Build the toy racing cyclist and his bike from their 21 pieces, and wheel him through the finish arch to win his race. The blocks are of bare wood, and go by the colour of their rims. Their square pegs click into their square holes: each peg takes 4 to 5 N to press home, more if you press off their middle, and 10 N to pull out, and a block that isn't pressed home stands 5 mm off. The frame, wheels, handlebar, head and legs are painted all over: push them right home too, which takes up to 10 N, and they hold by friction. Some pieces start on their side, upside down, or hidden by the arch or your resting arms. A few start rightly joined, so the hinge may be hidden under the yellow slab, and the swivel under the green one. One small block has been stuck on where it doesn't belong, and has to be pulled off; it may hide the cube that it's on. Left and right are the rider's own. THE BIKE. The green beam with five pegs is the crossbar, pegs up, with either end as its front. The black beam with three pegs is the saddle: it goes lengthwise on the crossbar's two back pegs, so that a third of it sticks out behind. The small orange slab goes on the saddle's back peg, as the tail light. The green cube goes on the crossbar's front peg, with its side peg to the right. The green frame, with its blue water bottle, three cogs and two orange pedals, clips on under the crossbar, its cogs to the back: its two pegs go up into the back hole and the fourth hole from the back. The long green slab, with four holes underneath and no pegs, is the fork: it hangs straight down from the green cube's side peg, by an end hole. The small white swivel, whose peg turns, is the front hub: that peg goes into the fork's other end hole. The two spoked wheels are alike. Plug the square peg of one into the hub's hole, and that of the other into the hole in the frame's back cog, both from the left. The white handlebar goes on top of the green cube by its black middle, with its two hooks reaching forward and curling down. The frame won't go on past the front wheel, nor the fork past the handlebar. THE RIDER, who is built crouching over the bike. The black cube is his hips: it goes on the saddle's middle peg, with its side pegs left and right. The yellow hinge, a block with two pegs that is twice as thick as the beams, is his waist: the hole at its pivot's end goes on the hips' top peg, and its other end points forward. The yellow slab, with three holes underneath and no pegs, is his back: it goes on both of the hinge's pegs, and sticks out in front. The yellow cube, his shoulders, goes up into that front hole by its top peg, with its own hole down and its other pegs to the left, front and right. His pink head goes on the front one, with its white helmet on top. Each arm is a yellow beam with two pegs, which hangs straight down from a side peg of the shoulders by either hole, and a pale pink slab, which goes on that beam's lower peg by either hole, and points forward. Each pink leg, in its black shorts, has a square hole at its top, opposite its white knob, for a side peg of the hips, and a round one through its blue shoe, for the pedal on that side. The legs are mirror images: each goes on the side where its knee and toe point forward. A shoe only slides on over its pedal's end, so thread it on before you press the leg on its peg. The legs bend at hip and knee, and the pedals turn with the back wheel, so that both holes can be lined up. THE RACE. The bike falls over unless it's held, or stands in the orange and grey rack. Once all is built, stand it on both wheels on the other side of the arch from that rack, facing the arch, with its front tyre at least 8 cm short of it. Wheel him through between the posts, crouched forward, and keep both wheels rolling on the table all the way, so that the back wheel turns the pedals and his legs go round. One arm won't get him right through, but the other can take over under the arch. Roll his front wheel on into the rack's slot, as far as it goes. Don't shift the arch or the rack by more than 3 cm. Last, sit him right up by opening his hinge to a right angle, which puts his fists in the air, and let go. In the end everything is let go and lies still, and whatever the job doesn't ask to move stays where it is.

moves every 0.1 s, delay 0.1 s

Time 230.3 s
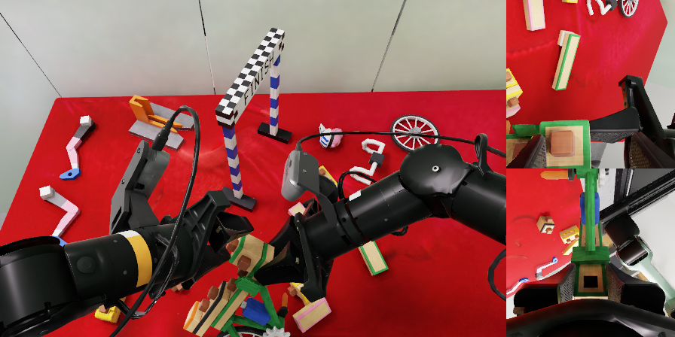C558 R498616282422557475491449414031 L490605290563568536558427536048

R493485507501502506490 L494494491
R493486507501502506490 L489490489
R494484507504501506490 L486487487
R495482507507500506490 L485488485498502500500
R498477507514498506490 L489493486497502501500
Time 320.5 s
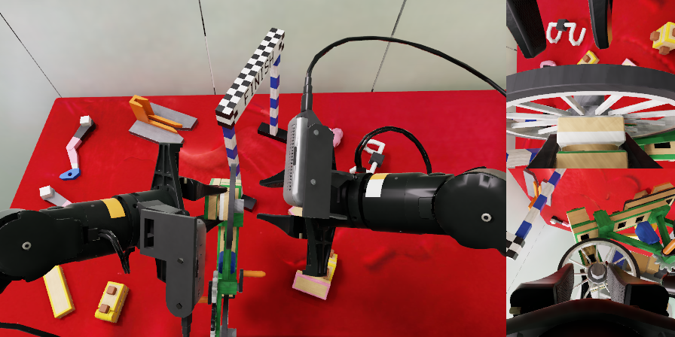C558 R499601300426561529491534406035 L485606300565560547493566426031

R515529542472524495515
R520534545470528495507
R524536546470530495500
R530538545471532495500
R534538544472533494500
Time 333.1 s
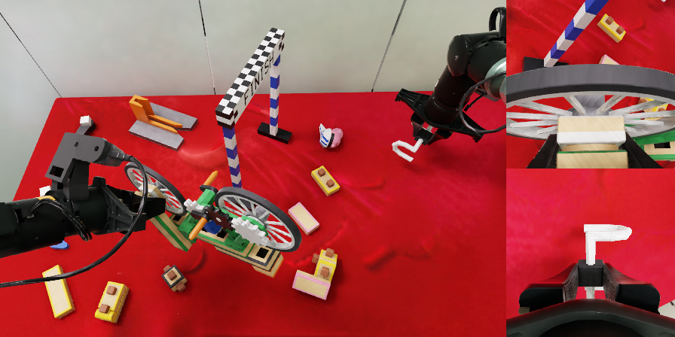C558 R581648359504599513420495560025 L460615307558569543581458458031

R488433506536476485490 L516500487479490482490
R490433511538475485490 L516500487478490482490
R491433516539474484490 L515499487478491482490
R485433516540473485490 L516499486478491483490
R478432513539472486490 L516499487478491483490
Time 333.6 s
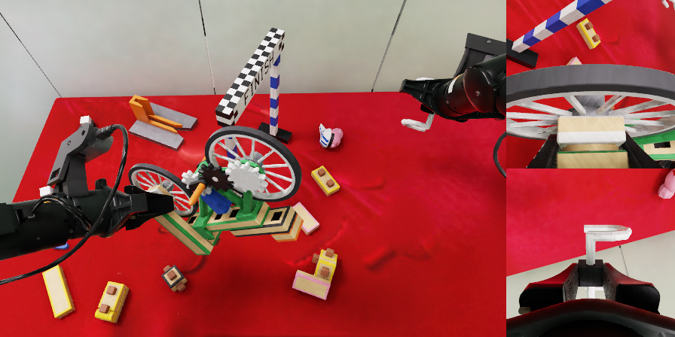C558 R577623361508577564403491524025 L464613306567563539572433485031

R466431504539471490490 L515500487478491483490
R458429495539470492490 L515499487478492483490
R451430482539469493490 L515498487478493483490
R448430472539470493490 L515497487478493483490
R446436460537470493490 L515497487477493483490
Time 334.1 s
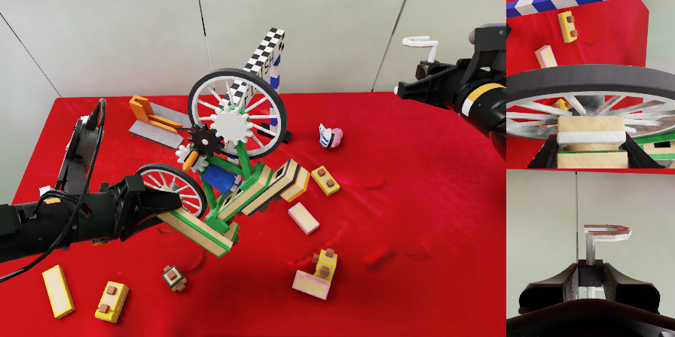C558 R563600356482536591402501480025 L468611304574557536557419512031

R443441452536469494490 L515497487477493484490
R440451442533467493490 L515497487477494484490
R439459434530467493490 L514497487477494484490
R441470430526467492490 L514496488477494484490
R443479428524467492490 L514496488477494484490
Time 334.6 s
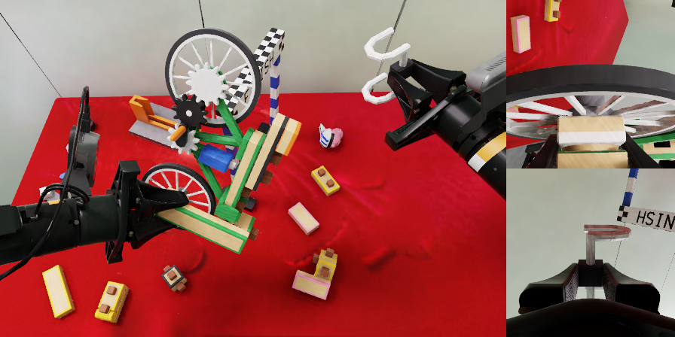C558 R541584334444502583420523445025 L471609302580550533535416540031

R443492431520466487490 L513495488477495484490
R443501433518465482490 L513495488478495484490
R448511436516465477490 L513495488478496485490
R453519436515465475490 L512494489479496486490
R463523441513468477490 L511495489481498488490
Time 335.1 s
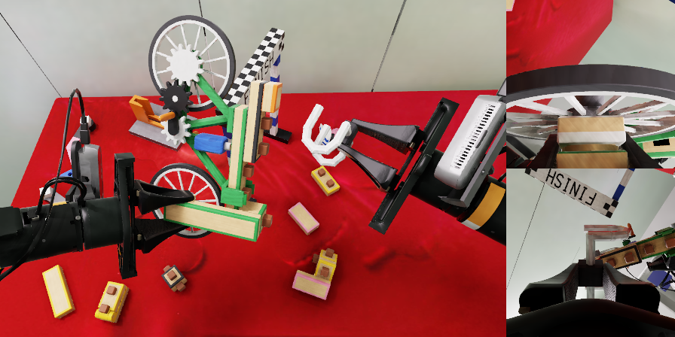C558 R522587310414504551457549424025 L474606301585542532515423562031

R472523446512471479490 L510496490484499489490
R480517460510478484490 L508497491488501492490
R484513471508483489490 L507499491491502494490
R485508485506490494490 L506500491494503496490
R485506494504494498490 L506500492496503497490
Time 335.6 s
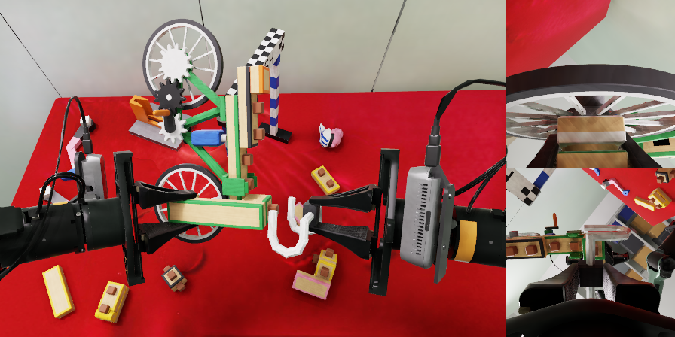C558 R513598292405524522499564423025 L475605300587538531503432574031

R488503501503498500490 L505501493497503497490
R492502505 L505501493498503497490
R495500505 L505501493498503498490
R497499504 L504501493498504498490
R498498503 L504501493499504498490
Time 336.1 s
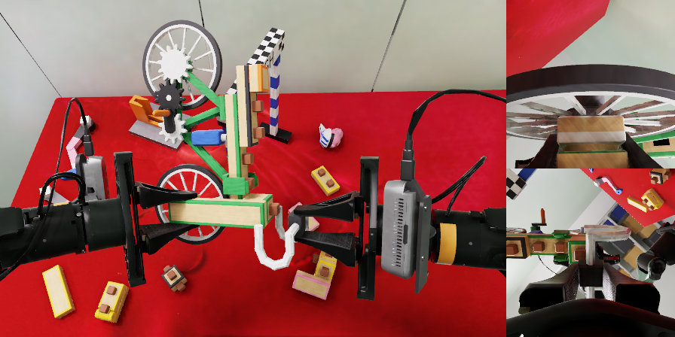C558 R509600291405525518503566425025 L476605300588537530502434575031

R499497502 L504501493499504498490
R499497502 L504501493499504499490
R499497502 L504502493498504499490
R499497502 L504501493498503499490
R499497502 L504502494498503499490
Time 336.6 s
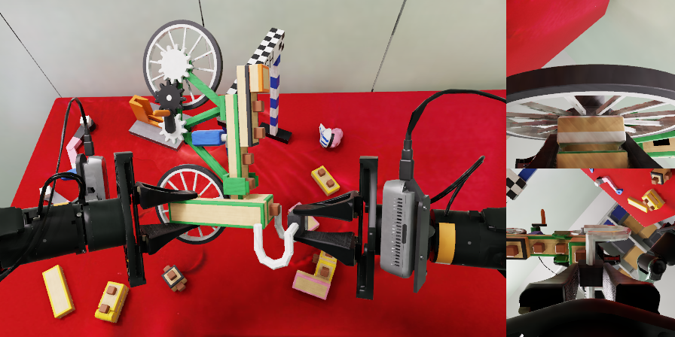C558 R509600291405525518503567425025 L476605300588537530502434575031

R499497502 L504502494499503499490
R499498502 L503502494499504499490
R499498501 L503502494499504499490
L503502494499504499490
L504502493499504499490
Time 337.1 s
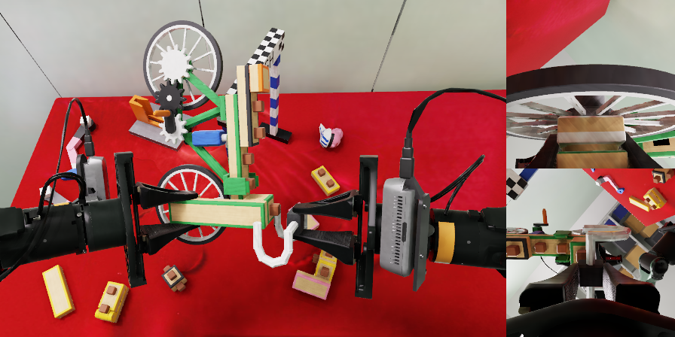C558 R509600291405524519502566425025 L476605300588537530502434575031

L504501493499504499490
L503501494499503499490
L503501495
L503501495
L503501495
L502501496
L502501496
L502501496
L503501495
L503501495
L503501496
L502501496
L502501496
L502501496
L503501495
L503501495
